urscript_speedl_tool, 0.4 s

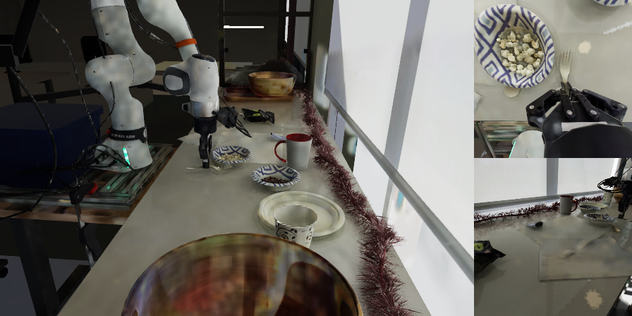R -101 441 1055, -1 100 1, -6 1 -100, 9. Camera 477, 0 37 93, 100 0 0

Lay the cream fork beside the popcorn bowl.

speedl(in_tool([0.001, -0.001, 0.019, 0.00, 0.00, 0.00]), a=5)
rq_move(254)
